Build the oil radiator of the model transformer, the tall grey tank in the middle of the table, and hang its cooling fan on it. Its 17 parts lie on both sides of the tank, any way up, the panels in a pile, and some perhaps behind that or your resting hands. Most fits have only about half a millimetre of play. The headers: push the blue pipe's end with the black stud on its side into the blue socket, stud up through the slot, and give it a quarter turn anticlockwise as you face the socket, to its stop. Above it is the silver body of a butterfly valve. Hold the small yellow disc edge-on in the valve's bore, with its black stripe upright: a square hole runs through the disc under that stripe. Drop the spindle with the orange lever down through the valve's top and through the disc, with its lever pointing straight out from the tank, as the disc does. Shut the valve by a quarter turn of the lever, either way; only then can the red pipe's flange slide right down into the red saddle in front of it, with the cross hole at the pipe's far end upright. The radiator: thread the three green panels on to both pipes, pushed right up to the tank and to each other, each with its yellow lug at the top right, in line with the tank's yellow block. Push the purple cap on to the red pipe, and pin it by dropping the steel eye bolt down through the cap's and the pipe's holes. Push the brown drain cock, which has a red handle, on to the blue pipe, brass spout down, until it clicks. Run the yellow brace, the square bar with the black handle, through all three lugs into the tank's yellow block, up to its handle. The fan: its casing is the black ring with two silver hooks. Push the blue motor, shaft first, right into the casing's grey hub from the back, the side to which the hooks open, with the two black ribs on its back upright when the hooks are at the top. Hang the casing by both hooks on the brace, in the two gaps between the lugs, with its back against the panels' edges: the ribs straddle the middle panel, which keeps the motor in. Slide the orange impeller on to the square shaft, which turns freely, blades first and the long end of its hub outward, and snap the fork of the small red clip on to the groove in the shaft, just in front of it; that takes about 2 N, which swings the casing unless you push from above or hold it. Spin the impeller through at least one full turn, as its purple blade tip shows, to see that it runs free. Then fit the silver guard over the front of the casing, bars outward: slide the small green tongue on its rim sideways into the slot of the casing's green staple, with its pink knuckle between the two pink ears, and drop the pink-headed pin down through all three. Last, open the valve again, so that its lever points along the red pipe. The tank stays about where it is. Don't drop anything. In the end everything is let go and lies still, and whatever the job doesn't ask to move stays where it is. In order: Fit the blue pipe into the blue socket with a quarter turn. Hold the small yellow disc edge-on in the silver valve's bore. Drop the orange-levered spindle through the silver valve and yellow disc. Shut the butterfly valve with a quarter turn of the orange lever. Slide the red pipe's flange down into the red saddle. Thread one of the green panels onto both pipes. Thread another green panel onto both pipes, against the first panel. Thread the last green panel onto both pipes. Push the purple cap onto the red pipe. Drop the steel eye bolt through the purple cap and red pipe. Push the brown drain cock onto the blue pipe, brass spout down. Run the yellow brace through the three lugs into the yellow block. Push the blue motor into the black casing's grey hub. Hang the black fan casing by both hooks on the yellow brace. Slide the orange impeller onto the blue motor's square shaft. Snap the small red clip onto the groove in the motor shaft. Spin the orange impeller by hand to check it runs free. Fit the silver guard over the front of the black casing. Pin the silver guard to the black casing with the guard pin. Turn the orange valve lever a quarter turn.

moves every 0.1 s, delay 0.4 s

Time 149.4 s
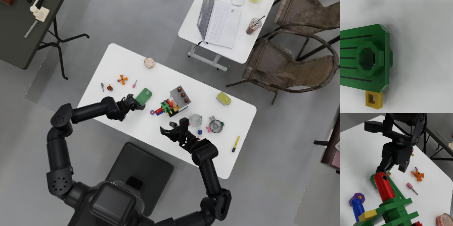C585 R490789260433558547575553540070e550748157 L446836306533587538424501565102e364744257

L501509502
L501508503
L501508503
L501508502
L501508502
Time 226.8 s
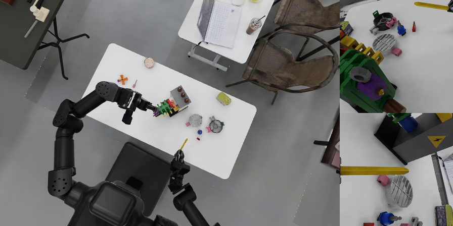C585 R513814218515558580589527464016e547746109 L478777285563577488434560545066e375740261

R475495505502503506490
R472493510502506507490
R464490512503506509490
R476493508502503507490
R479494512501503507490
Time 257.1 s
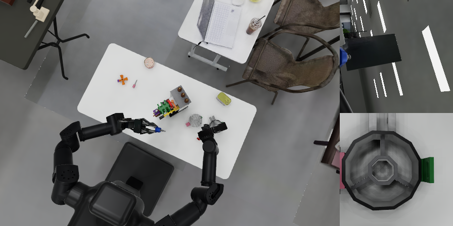C585 R566842253523597511537502407041e540757168 L480764253588457482488517402021e360770236

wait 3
R500491500
R500482500
R497469499503496498490
R492461496506491495490
R486464493508488493490
R482470491509486492490
R480473489509485492490
R481474489509485492490
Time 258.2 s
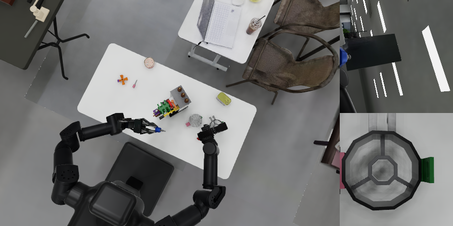C585 R565833253525596514540503409041e543756163 L480764253588457482488517402021e360770236

R482476490509485492490
R481478490509485492490
R481479489509485492490
R480480489509485492490
R481482488508485492490
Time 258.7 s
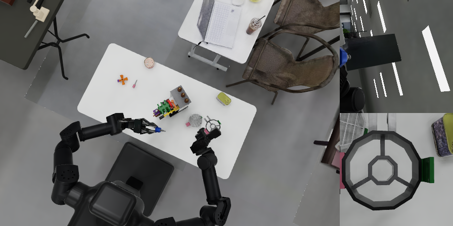C585 R556817249532587537563509423041e550751145 L480764253588457482488517402021e360770236

R480484488508485492490
R481485489508485492490
R480487488508485493490
R483490489507488494490
R487495491505491495490
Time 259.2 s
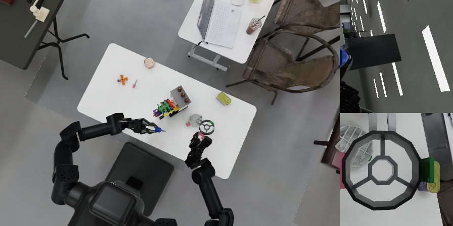C585 R548807245532576557581510442041e554745132 L480764253588457482488517402021e360770236

R490496494504492496490
R492497495503494497490
R495498496502497498490
R495498497502496499490
R495497497502495498490
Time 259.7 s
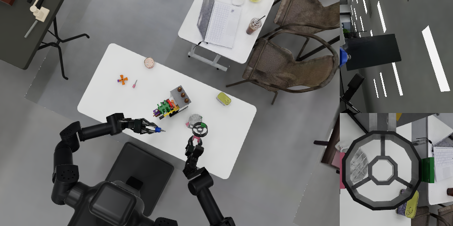C585 R539800240525562575594504465041e555738122 L480764253588457482488517402021e360770236

R495497496502496497490
R493497497503496498490
R496499498502497499490
R499501499
hold
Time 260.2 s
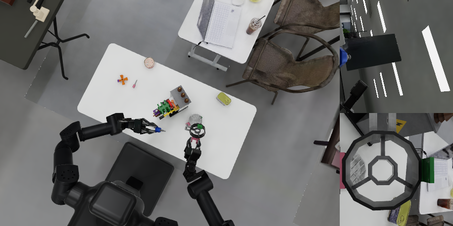C585 R536798239521557579596502473041e555735120 L480764253588457482488517402021e360770236

hold
L499497503500503503490
L498494507501507505490
L496490512502511507490
L496489514501513509490
L496489516502513510490
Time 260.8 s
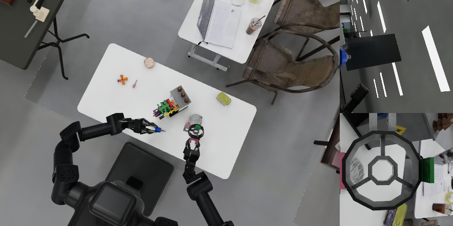C585 R535797238519555581597501476041e555734119 L480764253588457482488517402021e360770236

L497491515502514510490
L497494517502514510490
L497497518502513510490
L497499518502513510490
L497500516501514510490
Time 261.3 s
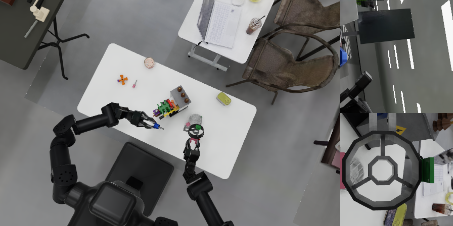C585 R535797238519555581597501476041e555734119 L477760260587471461464514408021e358760245

L498502517501513510490
L499504518502513510490
L501506514501513510490
L505508510501513510490
L509506499501508506490
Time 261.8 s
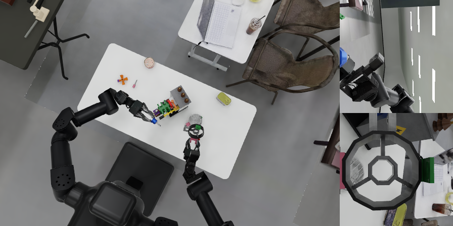C585 R535797238519555581597501476041e555734119 L475760267578488438439506421021e365753252

L513501493501503502490
L510501490
L509501490
L505501492
L504502493
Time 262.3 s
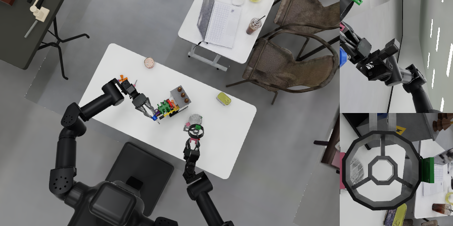C585 R535797238519555581597501476041e555734119 L476763271565500424424498435021e377748257

L505502493
L505503492
L506502492
L504502494
L502502496
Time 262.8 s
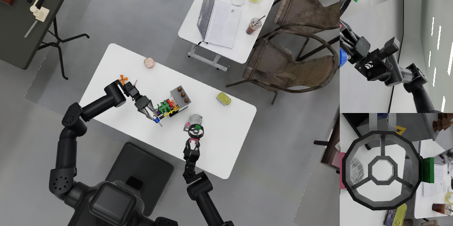C585 R535797238519555581597501476041e555734119 L479763268565500424424499435021e378748257

L501502497
L501502498
L501503498
L501502499
hold
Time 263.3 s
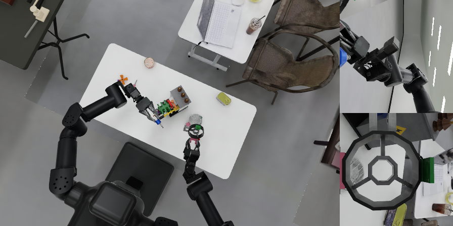C585 R535797238519555581597501476041e555734119 L480763266565500424424498435021e378749257

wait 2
R496497499501499504490
R492495499503498508490
R488491499505496513490
R485490499506495516490
R486489498507496515490
R485490498507496516490
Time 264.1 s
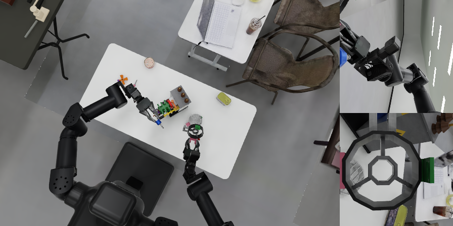C585 R533797238516555582597505478041e555734118 L481764266565500424424498435021e378749257

R483490497506496516490
R484490498506496516490
R483489498506496517490
R483489498505497516490
R482488498505498516490
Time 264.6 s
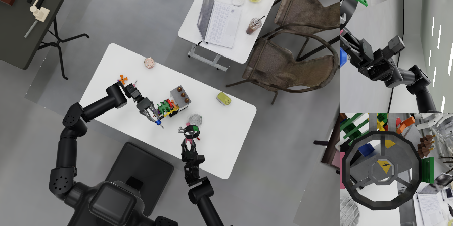C585 R525791238494545589593535489041e555730115 L481764266565500424424498435021e378749257

R479487498506498517490
R477487498506499518490
R476486498505500518490
R474484498504500518490
R474484498503500519490
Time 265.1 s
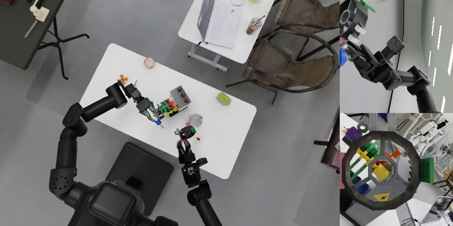C585 R515784238476530592579562500041e554730114 L481764266565500424424498435021e378749257

R473483499502500519490
R472482500502500518490
R470481501501500519490
R469482501499500519490
R470483505498499519490
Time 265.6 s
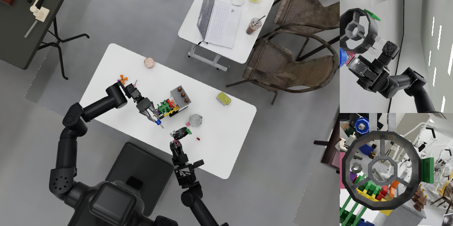C585 R505777237470515594557582506041e553735114 L481764266565500424424498435021e378749257

R473485507497498518490
R483489506498499510490
R486491507499498508490e494515504
R487493509499497509490e493516505
R488495509498498508490
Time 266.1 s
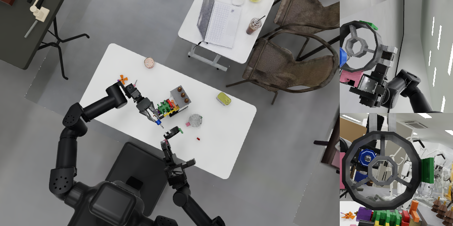C585 R489768239466504594523597504041e551744116 L481764266565500424424498435021e378749257

R491496508498498506490
R494496505499498505490
R496496505500499503490
R495497505500499503490
R494497505499499504490
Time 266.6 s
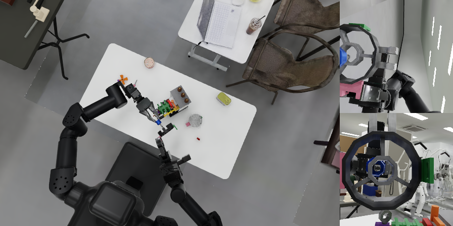C585 R481765242462502592507600501041e548752119 L481764266565500424424498435021e378749257

R495498505499499504490
R495497505499498504490
R497498504
R499497502
hold
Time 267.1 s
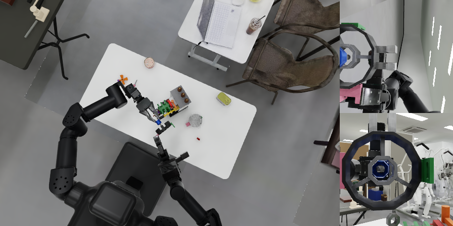C585 R479764245460501592500600499041e547754122 L481764266565500424424498435021e378749257

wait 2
L500502499498501499490
L500504499496501498490
L502503499497500499490
L502500499
L503498498
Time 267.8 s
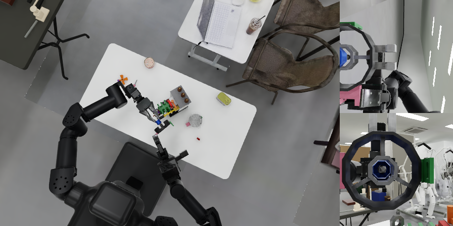C585 R477764246459500591497600498041e546756123 L481764266564500423423498436021e378749257

L503498496
L503498496
L502499497
L502500498
L502500498
